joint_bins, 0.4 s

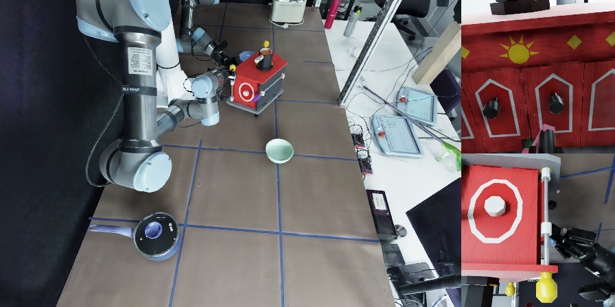R joints 26 -89 115 -6 98 194, 328 -146 294, 26 88 -39, -96 28 0, 39. L joints -5 -113 -94 -156 -45 -28, 362 45 127, 74 -49 -45, -59 -80 -10, 21. Camera 404 -1125 1024, -3 57 -82, 100 7 1

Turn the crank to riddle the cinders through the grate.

128 128 128 128 128 128 114 119 136 129 113 111 113 61
